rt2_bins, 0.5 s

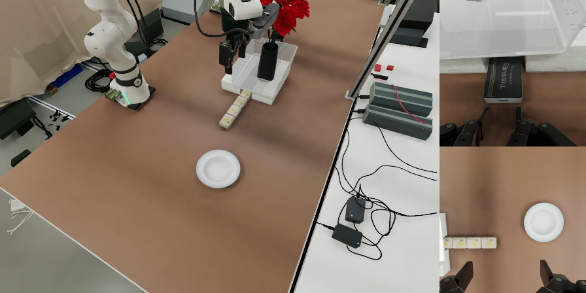R 586 -579 426, 3 -1 -100, 0 -100 1, 88. L 490 100 19, 1 -65 -76, -100 -2 0, 37. Camera 855 -1141 872, -30 50 -81, 87 49 -2

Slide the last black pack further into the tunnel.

0 128 128 128 128 128 128 1 128 128 128 130 129 128 174
